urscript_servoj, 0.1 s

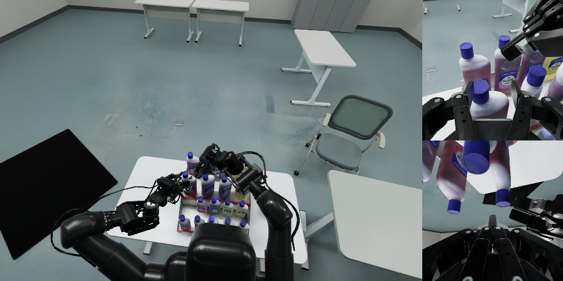R joints 119 -1 -18 46 -64 38 32, 472 118 399, 29 67 -68, -92 40 0, 0. L joints -126 59 42 -127 55 10 29, 442 158 366, 85 -33 -40, -36 -93 0, 54. Camera -42 8 1223, 65 4 -76, 9 -100 3
servoj([2.0787, -0.0213, -0.3173, 0.8046, -1.1180, 0.6654, 0.5576]) # right
rq_move(255) # right
servoj([-2.1975, 1.0336, 0.7257, -2.2149, 0.9678, 0.1731, 0.5014]) # left
rq_move(97) # left

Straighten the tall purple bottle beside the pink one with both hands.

servoj([2.1019, -0.0754, -0.2898, 0.8022, -1.2116, 0.7706, 0.6240]) # right
servoj([-2.2534, 0.9873, 0.6750, -2.1639, 0.8741, 0.0643, 0.4579]) # left
rq_move(96) # left
